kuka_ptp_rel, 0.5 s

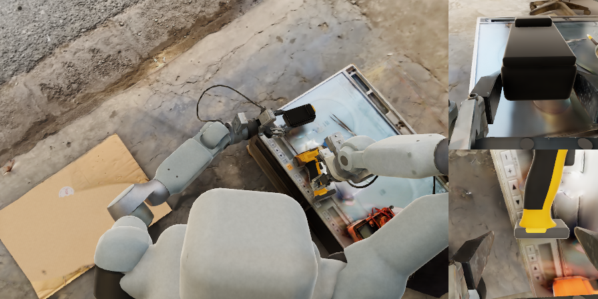R joints 68 54 -145 119 125 -24 8, 313 -282 295, -2 4 -100, 47 -88 -4, 80. L joints 37 -77 17 -65 -23 2 29, 549 -178 257, 40 -87 -28, -90 -44 7, 62. Camera -5 30 1480, 33 1 -94, 8 -100 1

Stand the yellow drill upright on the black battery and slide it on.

R: PTP_REL {A1 -0.15, A2 0.74, A3 -1.40, A4 -0.30, A5 0.93, A6 1.44, A7 -0.58}
R: GRIP(80.1)
L: PTP_REL {A1 -1.87, A2 0.19, A3 2.91, A4 1.52, A5 -3.93, A6 -0.62, A7 -1.00}
L: GRIP(21.6)
